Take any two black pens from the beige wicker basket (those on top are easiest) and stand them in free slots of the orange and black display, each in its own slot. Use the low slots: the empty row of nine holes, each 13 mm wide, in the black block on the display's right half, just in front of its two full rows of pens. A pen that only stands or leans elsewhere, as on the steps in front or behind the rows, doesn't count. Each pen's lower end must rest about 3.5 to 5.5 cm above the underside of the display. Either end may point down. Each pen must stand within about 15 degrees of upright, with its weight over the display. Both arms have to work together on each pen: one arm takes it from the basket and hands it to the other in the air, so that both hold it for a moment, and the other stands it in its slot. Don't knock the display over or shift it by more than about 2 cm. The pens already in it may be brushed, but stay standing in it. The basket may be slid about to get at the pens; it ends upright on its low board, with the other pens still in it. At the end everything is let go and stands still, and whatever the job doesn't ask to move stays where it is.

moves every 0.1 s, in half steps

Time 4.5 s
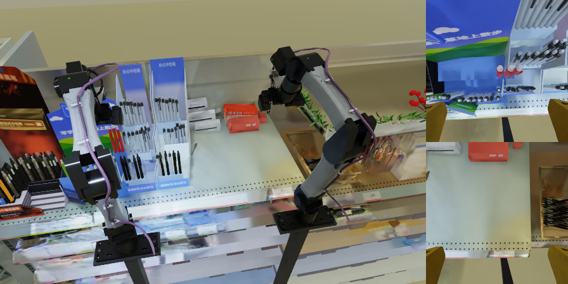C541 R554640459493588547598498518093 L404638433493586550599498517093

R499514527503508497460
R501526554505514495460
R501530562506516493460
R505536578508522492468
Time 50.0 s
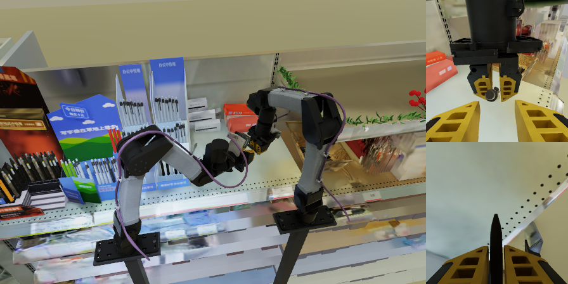C541 R541689453488598487568498426010 L531674444572515568569499427029

L517494523487502511500
L517490523489502510500
L513494522487502511492
L511496521487502511492
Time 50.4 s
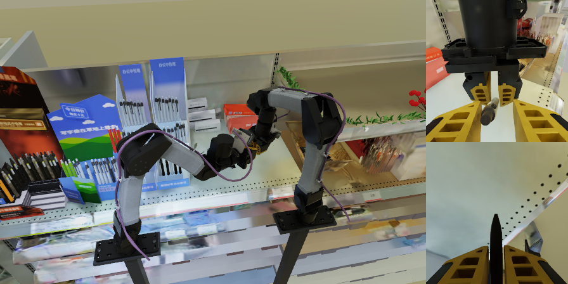C541 R541689453488598487568499426010 L534673446571521567569499427023

L508496518489502510500
L504496516492502506500
L501496511495502503479
L501492511496502501479
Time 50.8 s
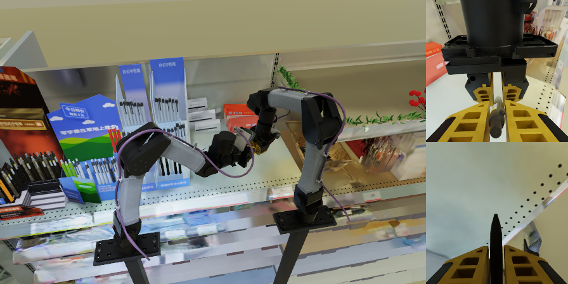C541 R541690453488598486569499427010 L534674447570525567569499428009

L504488507498502500492
L504488507498502500492
L506488508498502500492
L506488508
L504488507
L504488507
L504488507
L504488507
L504488507
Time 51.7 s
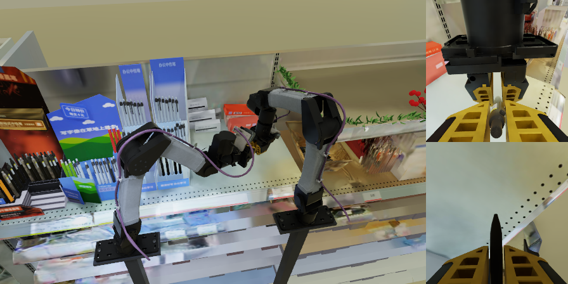C541 R541690453487598486569499427010 L534674447570526566569499428009

L504488507
L504488507
L503490505
L501490504
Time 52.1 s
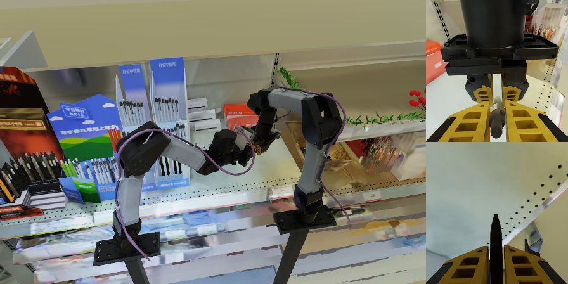C541 R541690453487598487568499427010 L534674447570527566568499427009

L501490502
L501490502
L501490502
L501490502
L501490502
L501490502
L501490502
L501490502
L501492502
L501492502
L501492502
L501492502
L501492502
L501492502
L501492502
R500500500500500498514 L501492502
R500500500500500498513 L501492502
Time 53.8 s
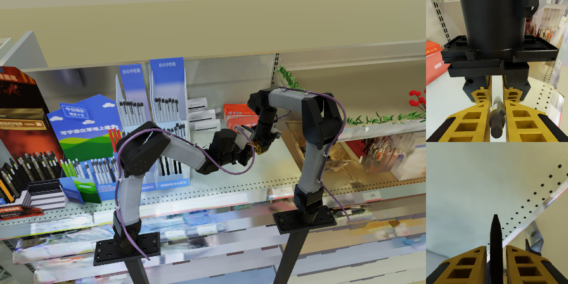C541 R541690453487598487567499426018 L535673448571526566568498427009

R500500500500498498508 L500494500
L496504499
L496506499
L497508497
R503482503 L488504491
R505466503 L478502482
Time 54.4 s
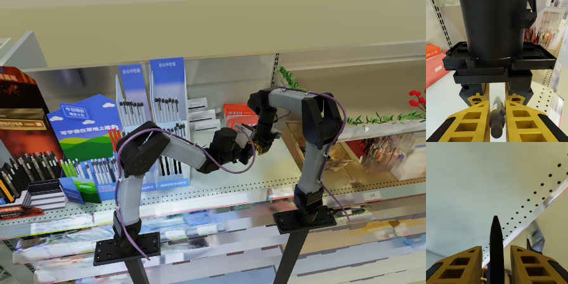C541 R541689453487598487566499425022 L535672448571526566568498427009

R506476533509500496500 L463496466
R507492560518504492500 L446490451
R511508561517506490500 L446478451
R512520582524510486500 L457470468502500500492
